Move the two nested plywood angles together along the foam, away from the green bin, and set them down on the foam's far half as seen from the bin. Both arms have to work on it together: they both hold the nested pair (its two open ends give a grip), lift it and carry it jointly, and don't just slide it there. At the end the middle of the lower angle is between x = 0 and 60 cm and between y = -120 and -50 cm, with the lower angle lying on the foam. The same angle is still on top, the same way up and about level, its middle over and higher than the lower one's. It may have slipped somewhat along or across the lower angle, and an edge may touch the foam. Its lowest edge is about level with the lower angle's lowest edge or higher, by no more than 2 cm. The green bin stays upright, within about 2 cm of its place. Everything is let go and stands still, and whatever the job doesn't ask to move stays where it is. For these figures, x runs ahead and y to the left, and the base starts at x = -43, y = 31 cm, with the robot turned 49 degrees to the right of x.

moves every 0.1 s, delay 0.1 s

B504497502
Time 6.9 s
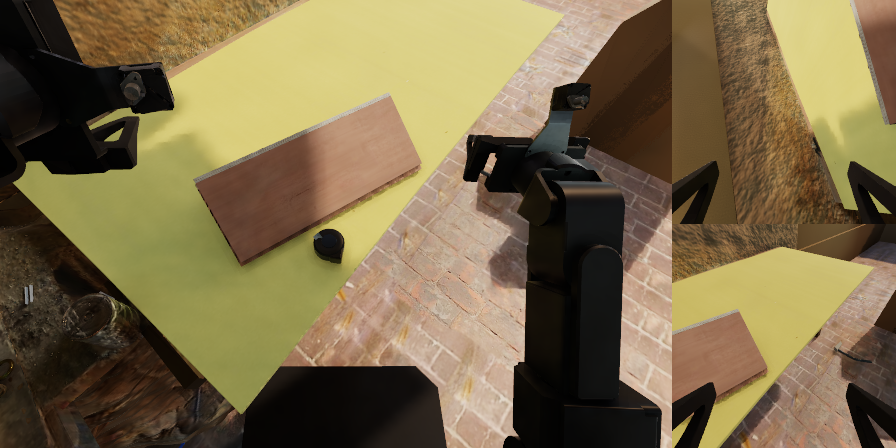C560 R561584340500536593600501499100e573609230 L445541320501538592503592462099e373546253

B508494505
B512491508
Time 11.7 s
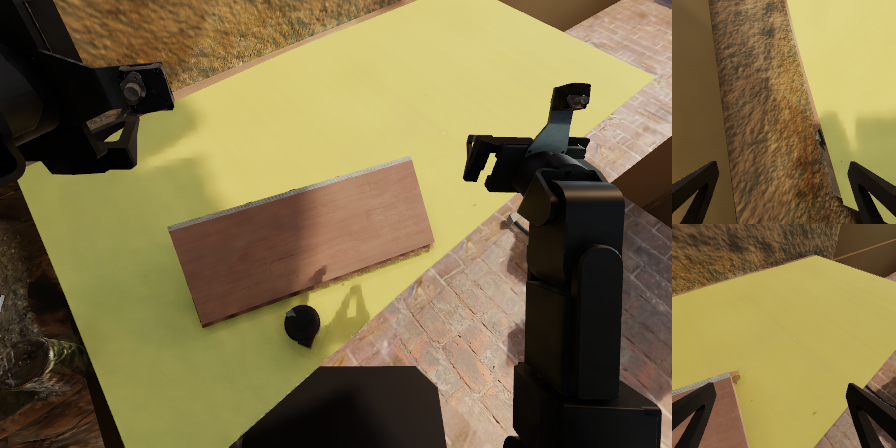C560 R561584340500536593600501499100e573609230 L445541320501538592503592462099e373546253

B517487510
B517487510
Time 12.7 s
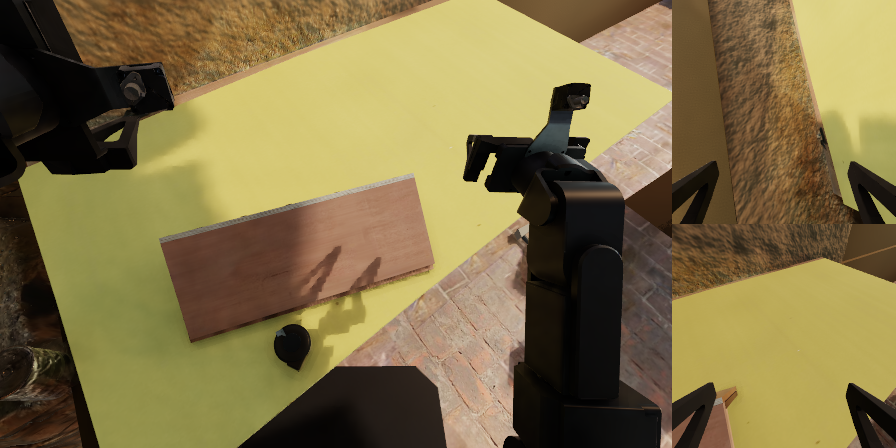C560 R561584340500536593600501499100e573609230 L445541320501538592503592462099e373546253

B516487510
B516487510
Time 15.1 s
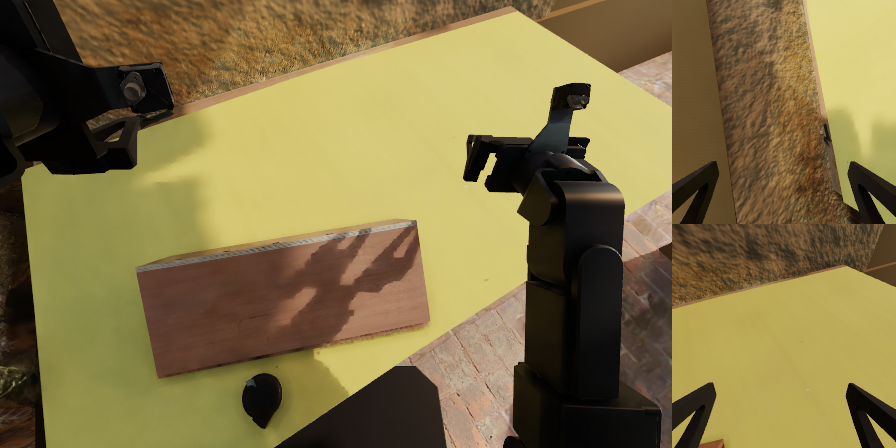C560 R561584340500536593600501499100e573609230 L445541320501538592503592462099e373546253

B517487510
B517487510
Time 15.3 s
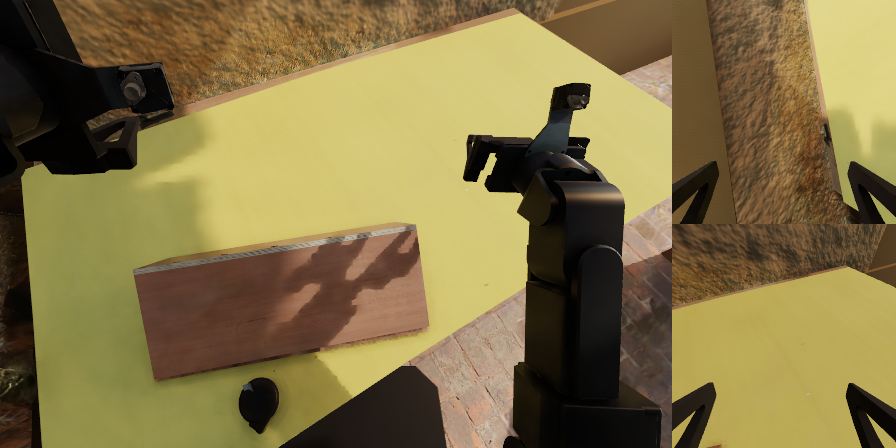C560 R561584340500536593600501499100e573609230 L445541320501538592503592462099e373546253

B517487510
B516486510
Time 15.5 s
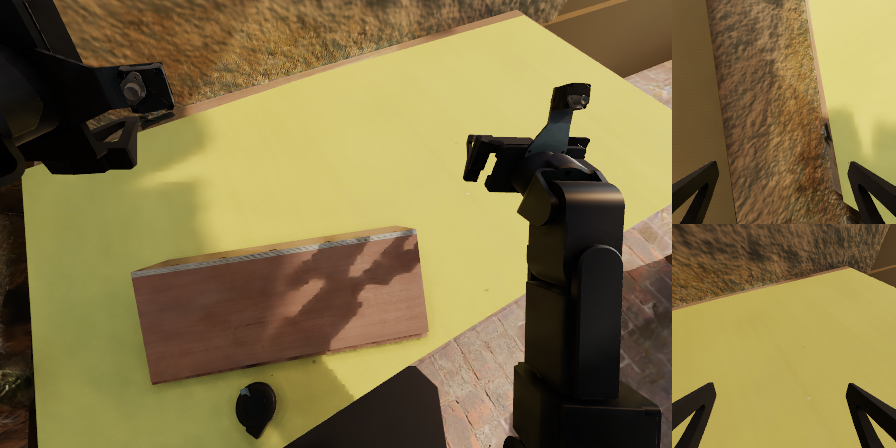C560 R561584340500536593600501499100e573609230 L445541320501538592503592462099e373546253

B516486510
B516486510
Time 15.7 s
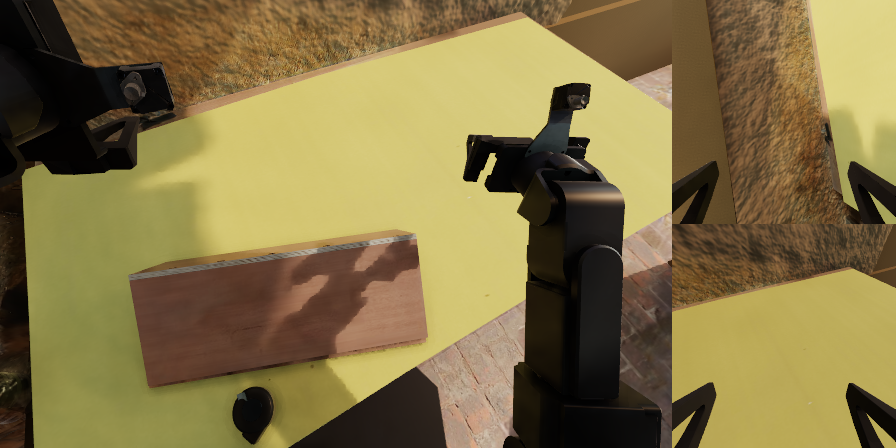C560 R561584340500536593600501499100e573609230 L445541320501538592503592462099e373546253

B516486511
B516487510
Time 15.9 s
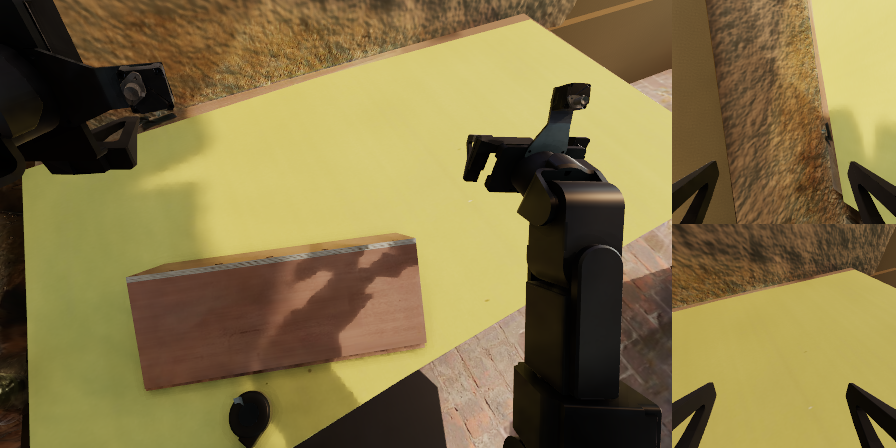C560 R561584340500536593600501499100e573609230 L445541320501538592503592462099e373546253

B516487510
B516487510
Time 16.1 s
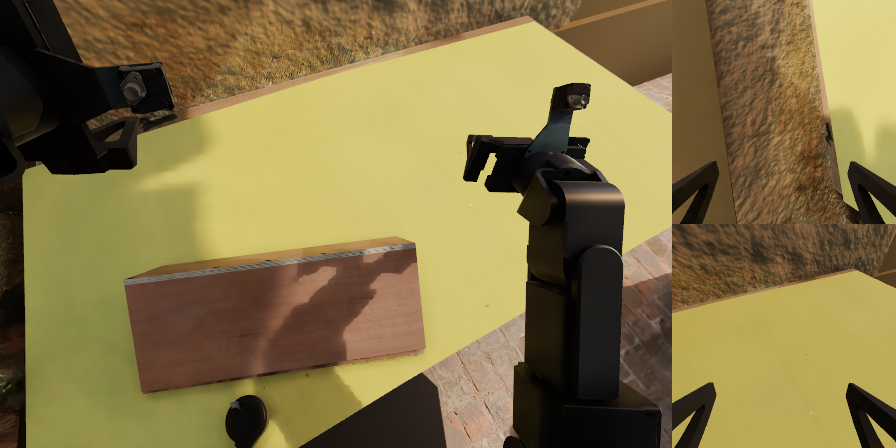C560 R561584340500536593600501499100e573609230 L445541320501538592503592462099e373546253

B516487510
B516486511
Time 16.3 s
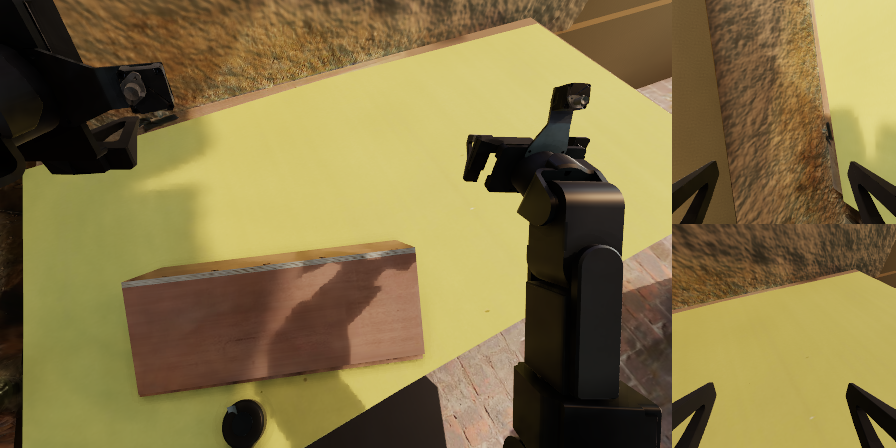C560 R561584340500536593600501499100e573609230 L445541320501538592503592462099e373546253

B513489508
B509492505
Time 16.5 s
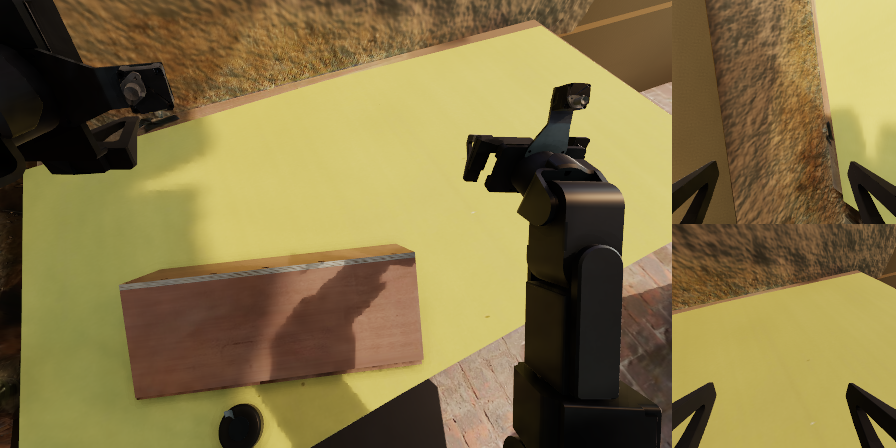C560 R561584340500536593600501499100e573609230 L445541320501538592503592462099e373546253

B505495502
hold
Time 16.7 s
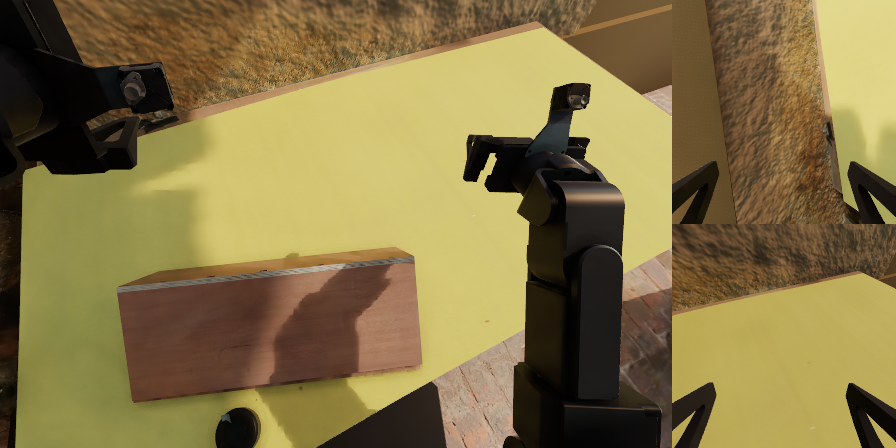C560 R561584340500536593600501499100e573609230 L445541320501538592503592462099e373546253

hold
hold
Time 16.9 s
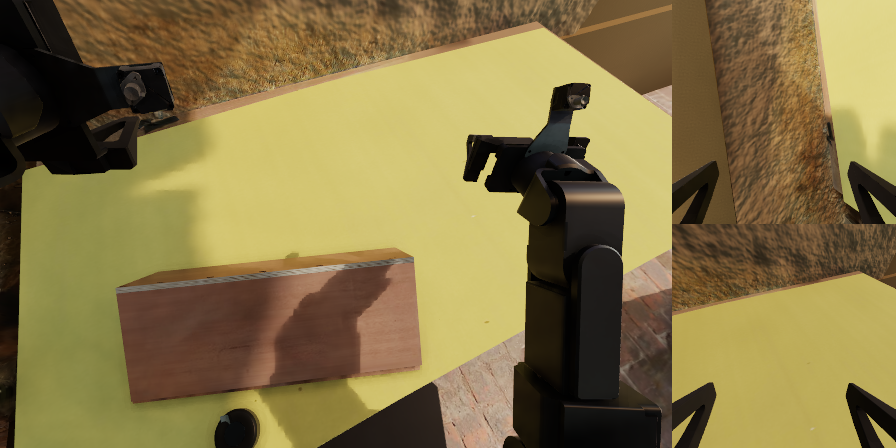C560 R561584340500536593600501499100e573609230 L445541320501538592503592462099e373546253

hold
R496504498498496502482 L492507494502504502471
R492507497496492503482 L484515489503508503470
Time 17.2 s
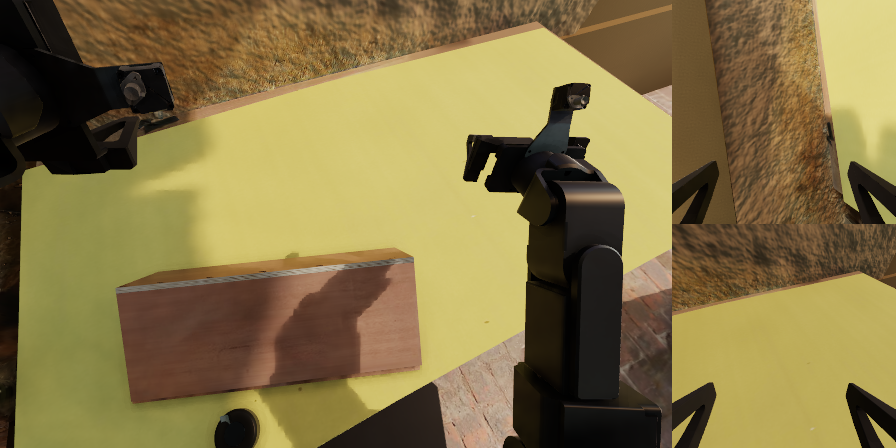C560 R561584340499537593600502501095e573609230 L446541320504536593502593464093e372545251

R494508494496491503490 L471527480501507507483
R496509492495491503500 L473525478503509507500
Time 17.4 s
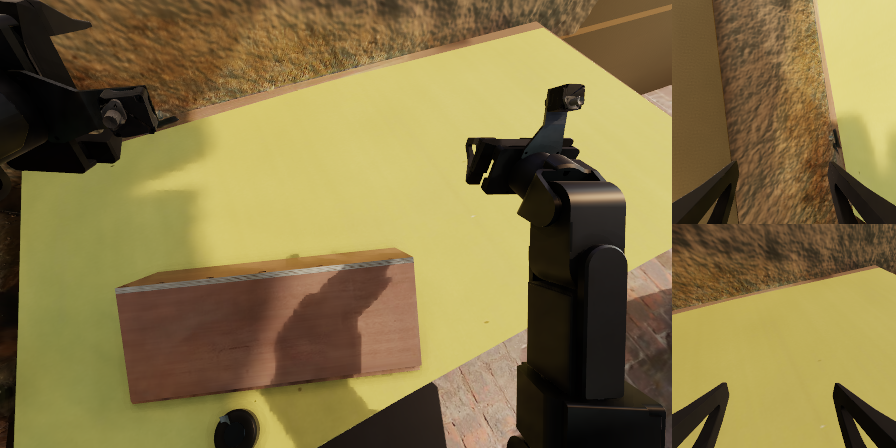C560 R558585339491539592600505507080e575608230 L442544318509533594499594467068e368540241

R498510491494492503500 L477525478501509506500
R498508490495492503500 L478527478500510508500e512348519
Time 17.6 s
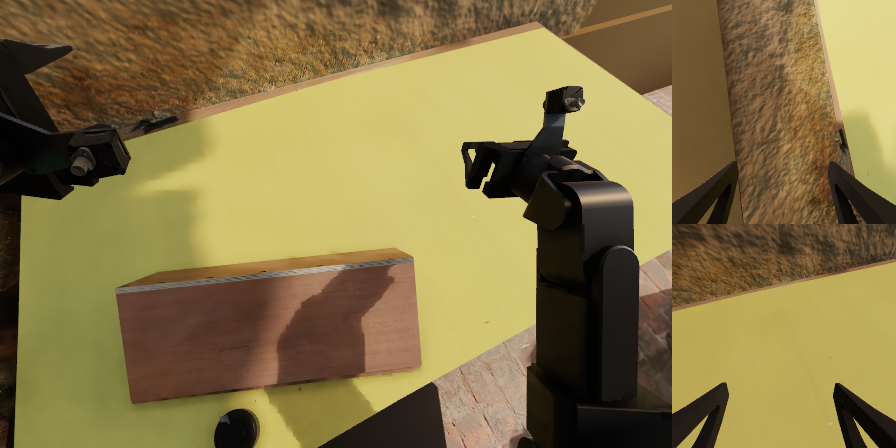C560 R556586338484541590599508514080e577608230 L437547315513529595495596471069e365526230

R498507490496492504500 L478530478501514509500e521371538
R498508488495492504500 L470545476496513512500e522420534
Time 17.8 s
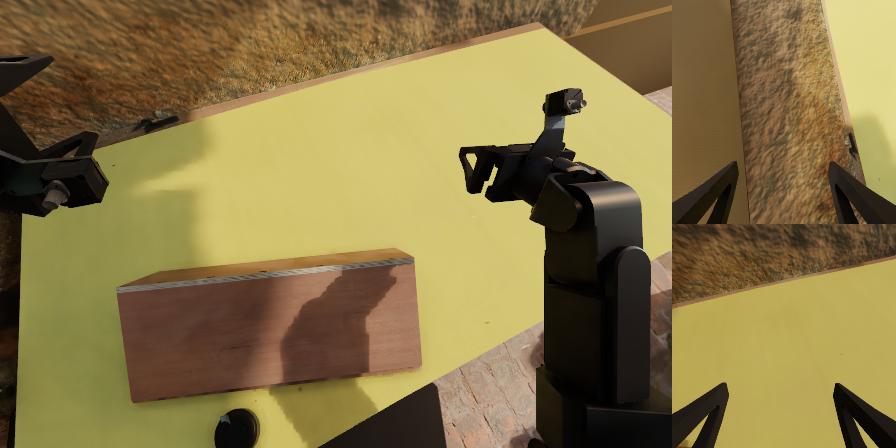C560 R555586336476543587597512520080e580607229 L436547311521523595491597479069e366504230

R498507487495492504500 L462544480498508508500
R498505487495492505500 L462538483500507508500
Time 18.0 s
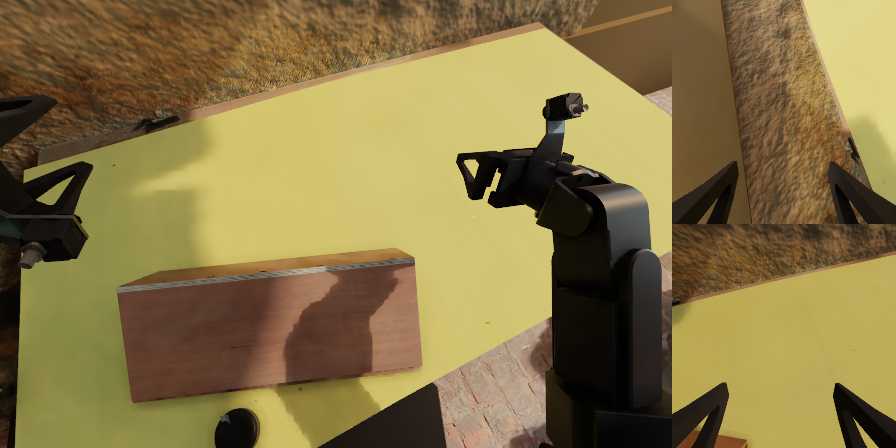C560 R553587334469545584595516526080e582606228 L432555306529525592484597479069e370489237

R499505486495492505500 L466531486503508508500
R500505485496493505500 L466531486503508508500
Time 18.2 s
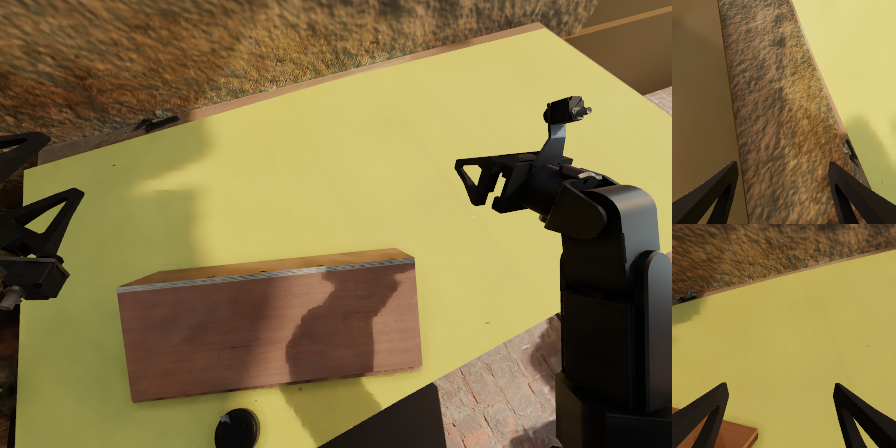C560 R552588332461546580592522532080e585605227 L427560303535524591479596483069e370489238

R500505484496493505500 L466531485503508507500
R499505484495493505500 L467531486503508507500
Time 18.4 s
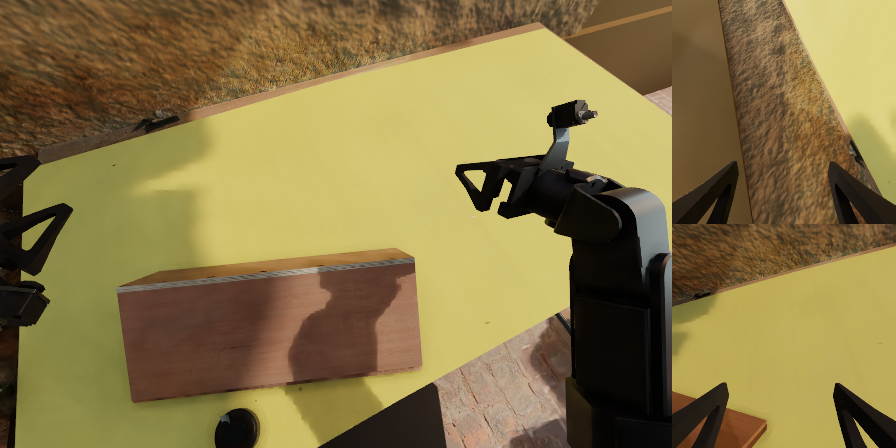C560 R551588329455546577589526537080e587605225 L422564300541522588474596489069e370490239

R500504485495493505500 L469533485503509507500
R499503484496493506500 L470534484503509507500
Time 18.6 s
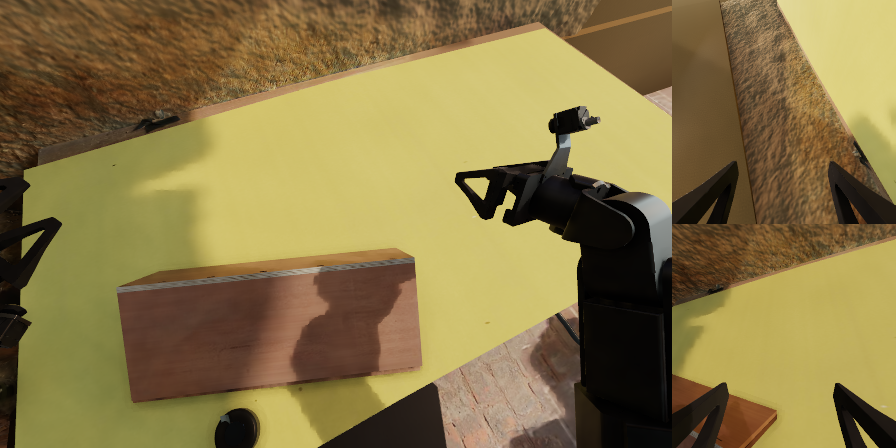C560 R550588326448546572586532541080e589604224 L418568297547520586470595495069e369492239

R500505484496494506500 L471533485502508507500
R500507482496494507500 L472533485503509507500
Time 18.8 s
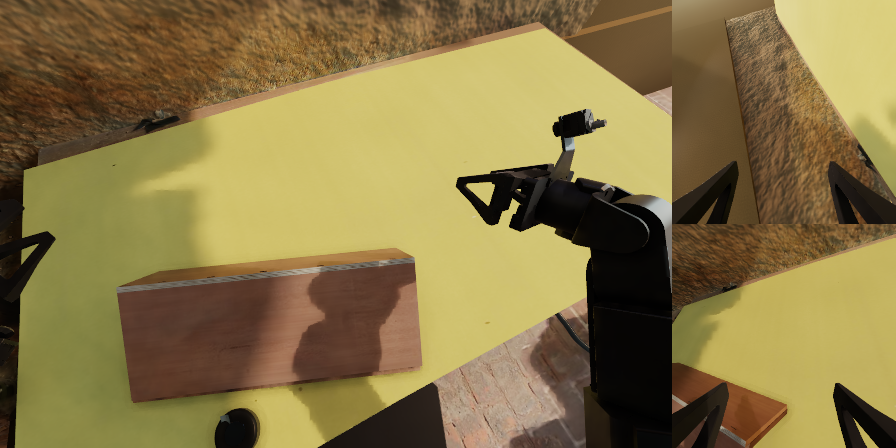C560 R549588323442545568581537545080e590603222 L413573294553519583467594500069e368496238

R500507481495494508500 L473534484504511507500
R502510485495496506500 L475531487503507506500
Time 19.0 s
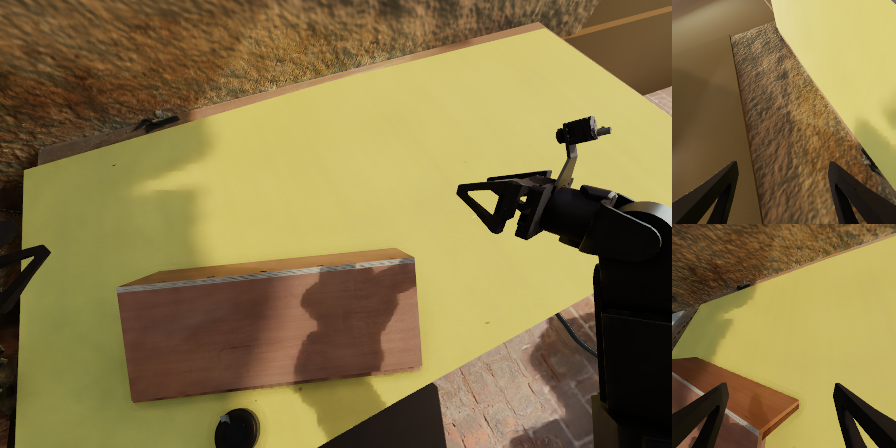C560 R547588319436542564576542549080e592602220 L410578291560518578464593506069e367501238

R501511484495495507500 L476531487503508507500
R499512480495494510500 L479531485505513507500
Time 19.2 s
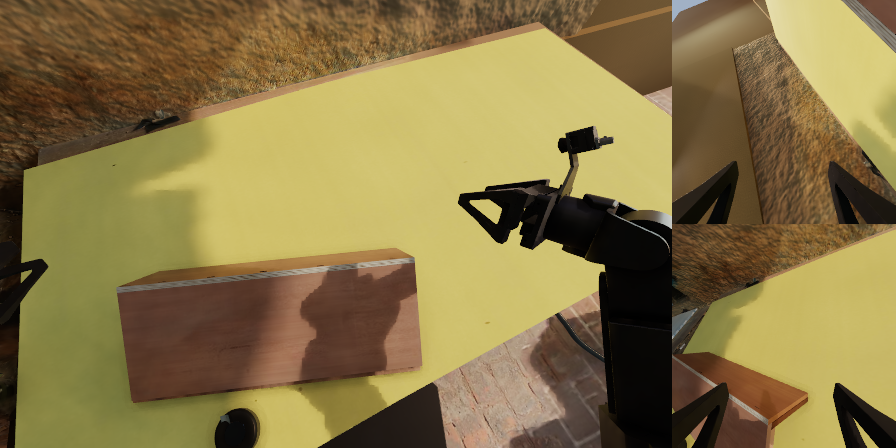C560 R547588316431540560572547551080e593602217 L406583288564518575461591511069e366506236

R503514485495497505500 L480526492504508506500
R502518485494497507500 L481526496505507507500
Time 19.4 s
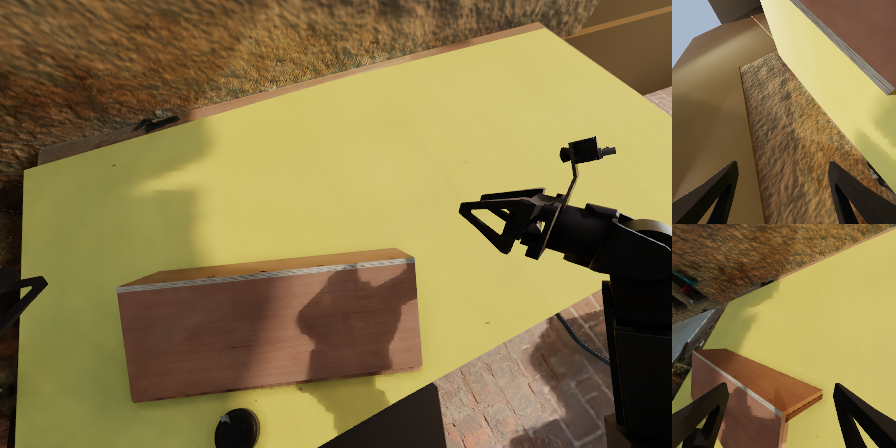C560 R546589313426537556567553553080e593601214 L404589283570519569460590516069e365511235

R499516482495495511500 L486523494507513507500
R500526479494496511500 L485527499508512507500
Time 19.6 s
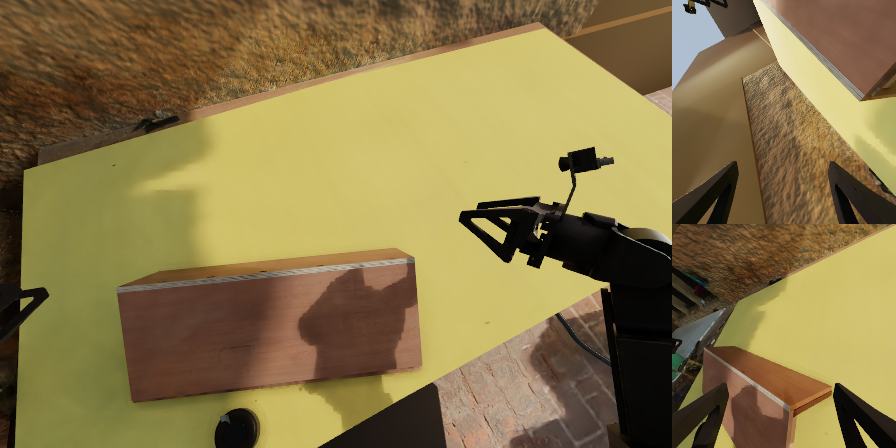C560 R545590310421532553561557555080e593600211 L402593281575520563458588522069e364516234

R500529481494498509500 L489524501507510507500
R500525486494499508500 L491516504507508506500
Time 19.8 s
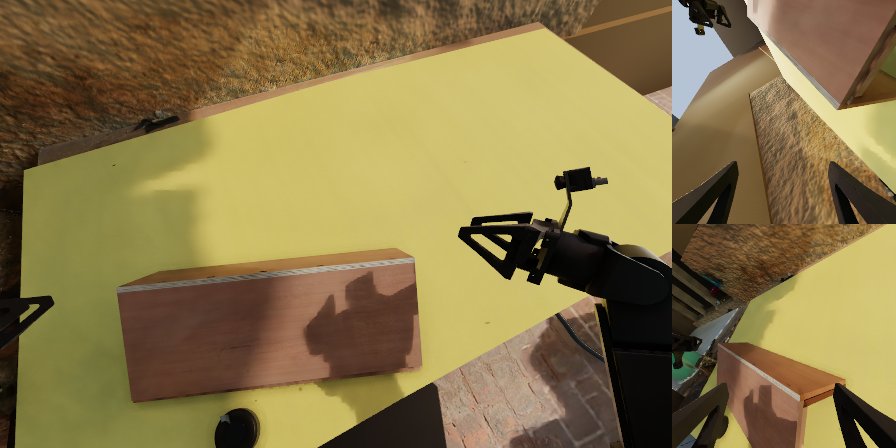C560 R544594306418528549555563556080e594599207 L401599279580520556457585530069e364522233

R499520490495499507500 L494510505506506504500
R498518493496500506500 L497508506504504503500
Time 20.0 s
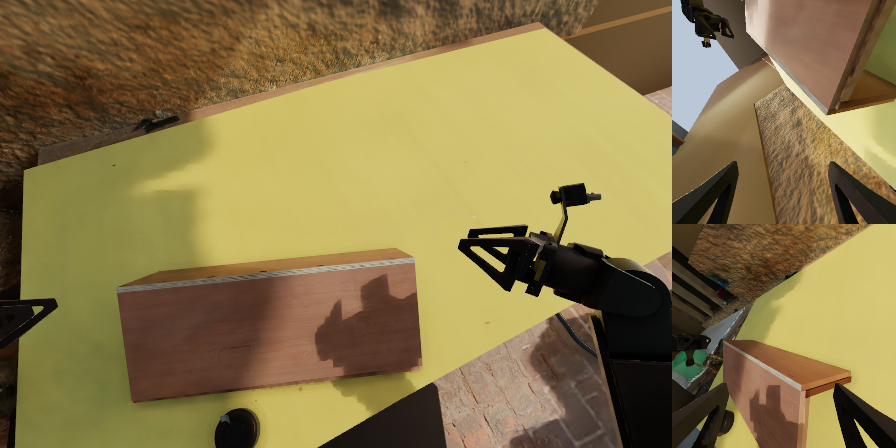C560 R545597303416526548551566555080e593599205 L400602278583521552457583536069e364526232

R498516493497500505500 L500506504503503502500
R497515492497499504500 L499504505503503502500
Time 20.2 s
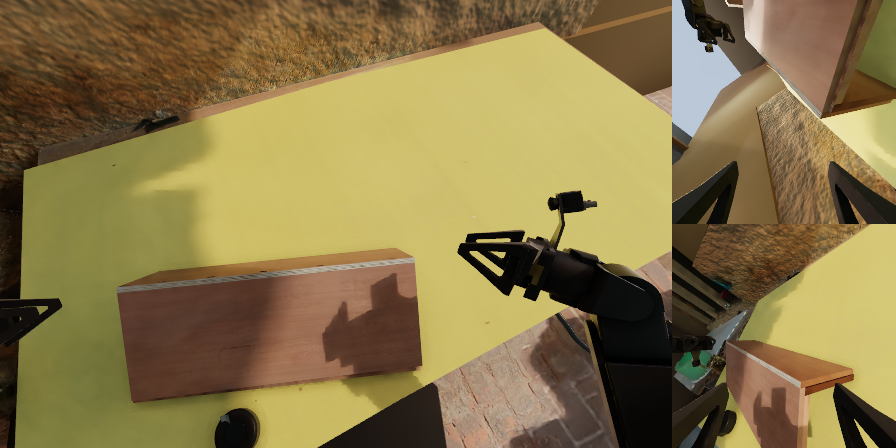C560 R545599303415523547549568554080e593599204 L400603278584522549456582538069e365528232

R497514493497499504500 L499504504503502502500
R497513494497500504500 L499504505503502502500
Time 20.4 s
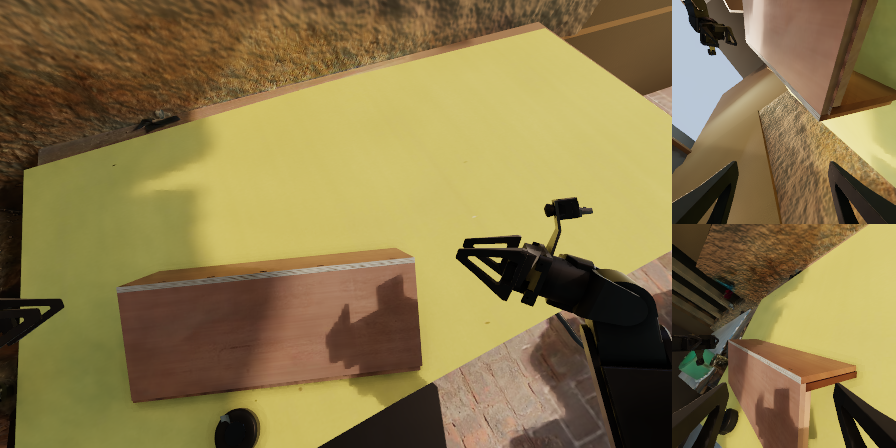C560 R544601302414522547547569555080e592599203 L400604278585522548457581540069e365529232

R497513494496500504500 L500503504502502501500
R496512493497499504500 L500504504502502501500
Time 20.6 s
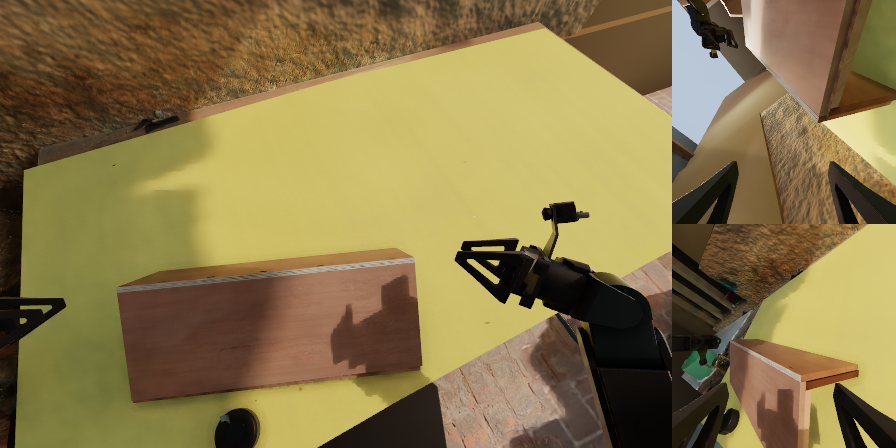C560 R544602301414520546546571554080e592599202 L400605278586522547456580542069e365530232

R497509495498500502500 L500502504502502501500
R498507497497500501500 L498501504
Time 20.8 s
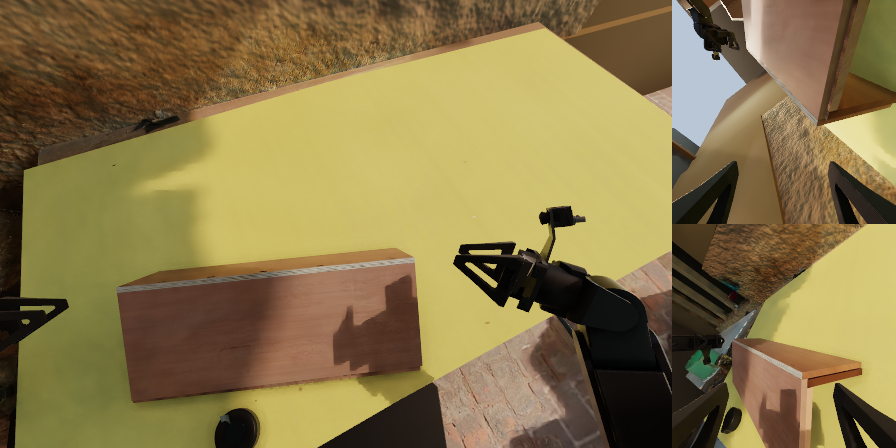C560 R544603300413519546544571554080e592599202 L401606278586523545457580543069e365531232

R499505497 L498500504
R499504497 L498500504
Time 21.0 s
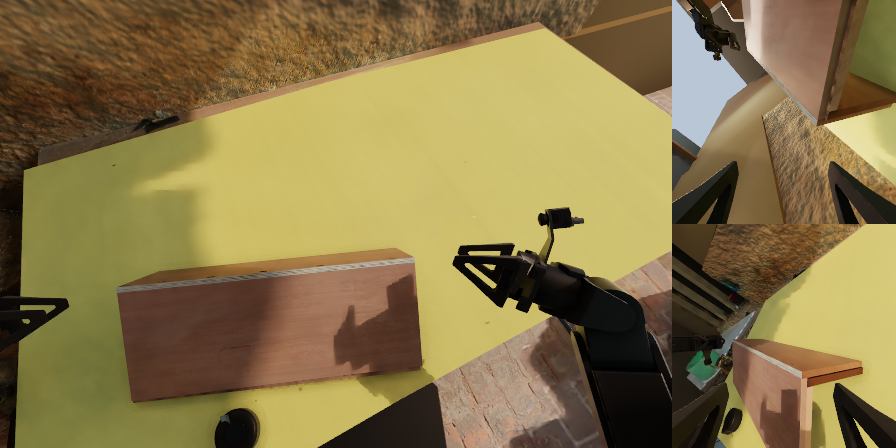C560 R543604300413519546544572554080e592599202 L400606278587523545457579543069e365531232

R499504497 L499500503
R499504497 L499500504
R499504498 L499501502
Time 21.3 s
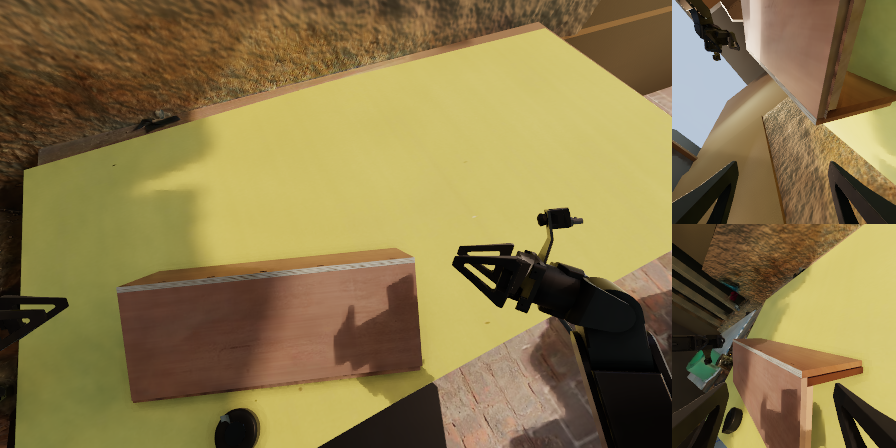C560 R543604300413519545544572554080e592599202 L400606279586523545457579543069e365531232

R500503499 L500500502
hold
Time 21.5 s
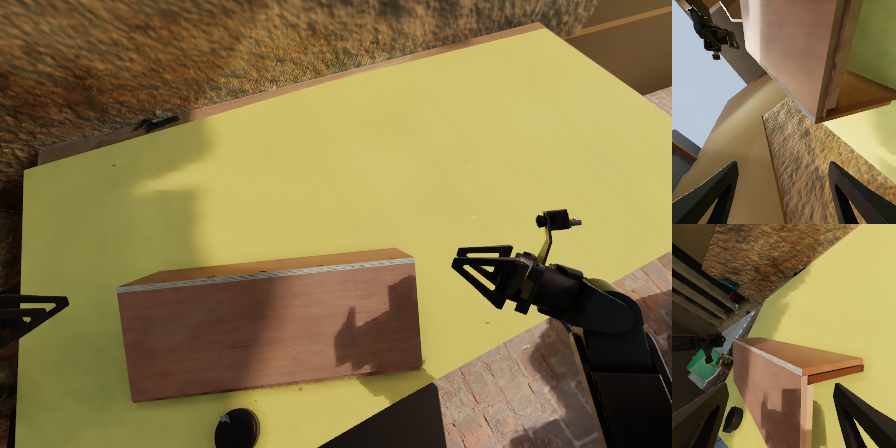C560 R543604300413519545544572553080e592599201 L400606279586522545457579544069e365531232

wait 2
Le500507486
Le501514473
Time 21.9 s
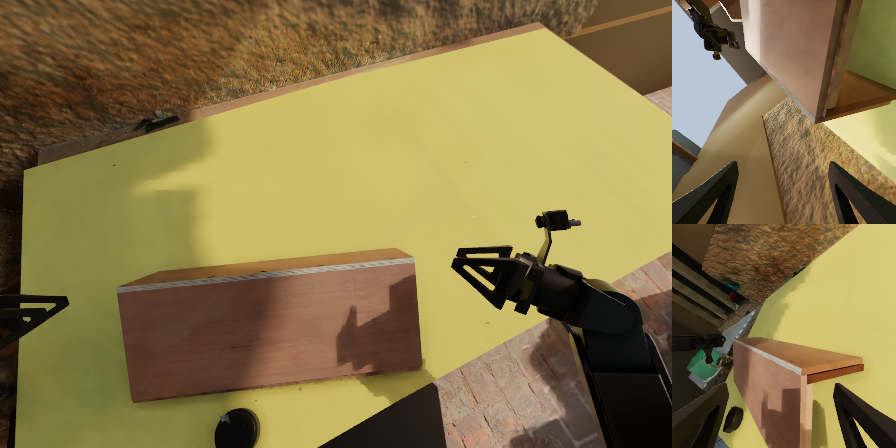C560 R543605300413519545544573553080e592599201 L400605280587523544457578545069e365532231

L500502496500497498500e503520466
L501501497500497497500e505522466
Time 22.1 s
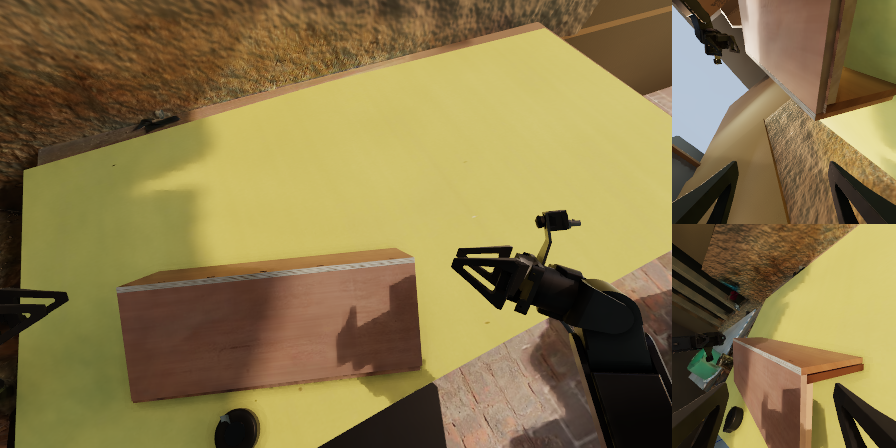C560 R543605300413519545544573553080e592599201 L400606280587525542456577546069e365534226

L497495503501496498500e506522465
L497496499500496497500e508523462
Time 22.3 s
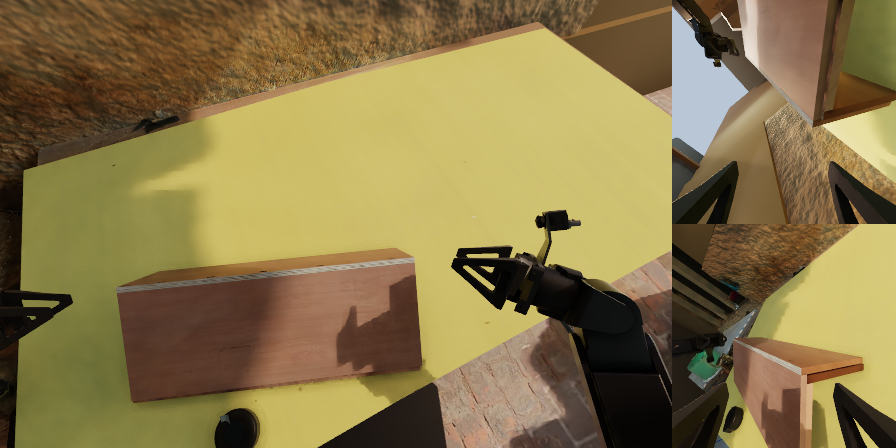C560 R543605300413519545544573553080e592599201 L400607280587525542456577546069e366538222

L499497496500496496500e512529459
L497497497500497498500e514531458
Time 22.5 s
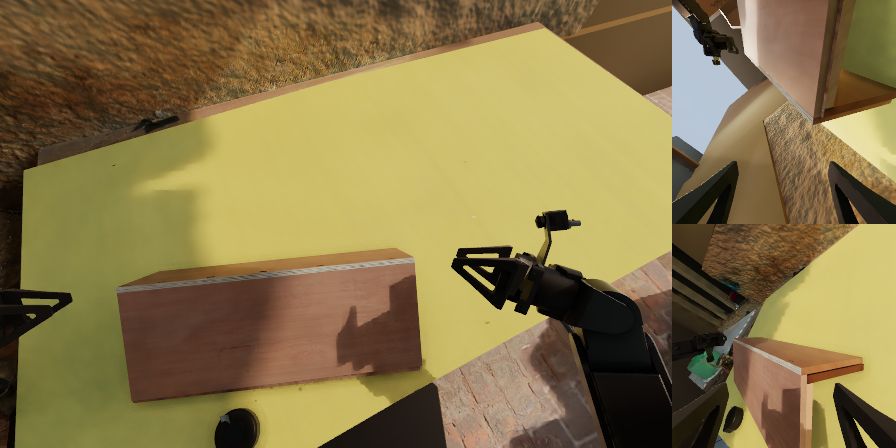C560 R543605300413519545544573553080e592599201 L401606280587524543456578546069e367541218

L494496498e518534456
L495496499e523542452
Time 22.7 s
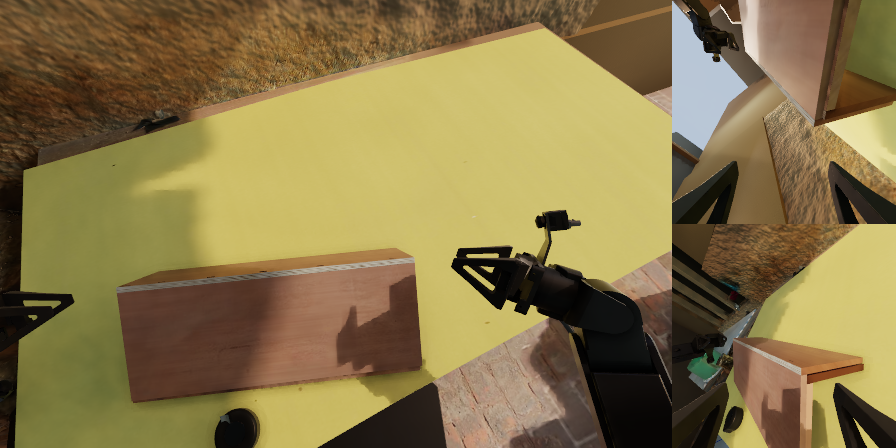C560 R543605300413519545544573553080e592599201 L401606280587523544456578545069e368544214

L499498497e528549451
L498497495501498498500e531549454
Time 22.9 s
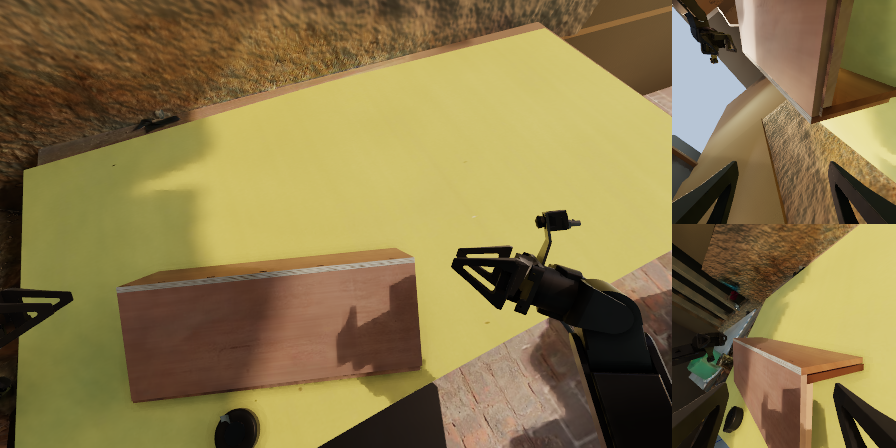C560 R543605300413519545544573553080e592599201 L401607281586525544455577545069e370548210

L495495494501498498500e532547459
L494494494501498497500e534546463
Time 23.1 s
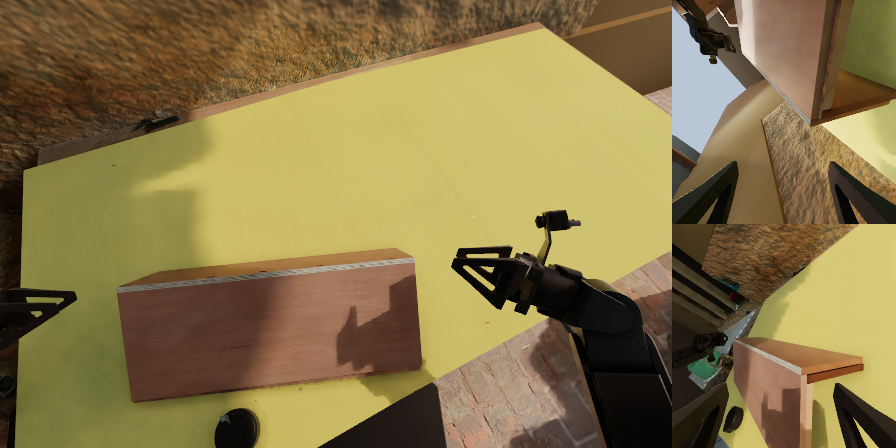C560 R543605300413519545544573553080e592599201 L401607281586525544455577545069e374554205

L494493494501498497500e535544470
L495497494e536545475
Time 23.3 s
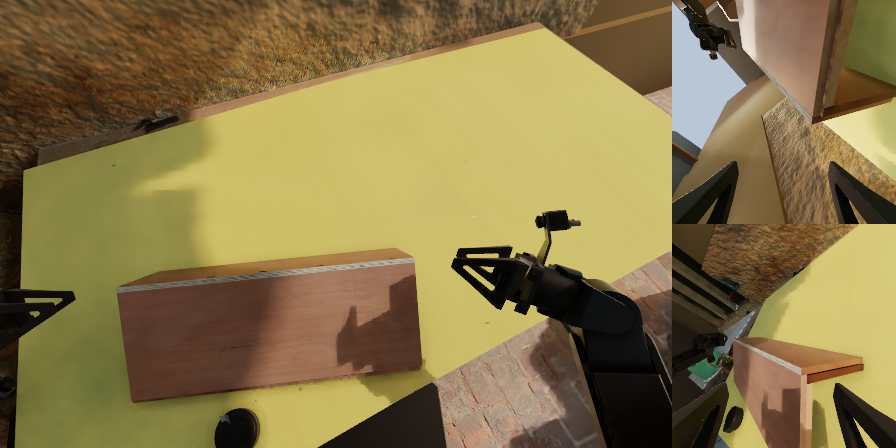C560 R543605300413519545544573553080e592599201 L401607281586523546456578544069e377560201

L497497495e541550478
L499498496e542550482
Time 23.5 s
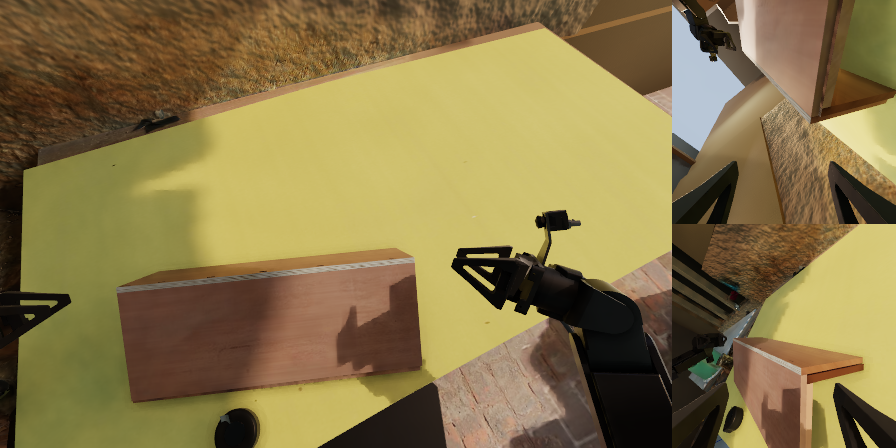C560 R543605300413519545544573553080e592599201 L400607280586525545455578543069e381564198

L500495500502499498500e530537489
L498497498e515521493
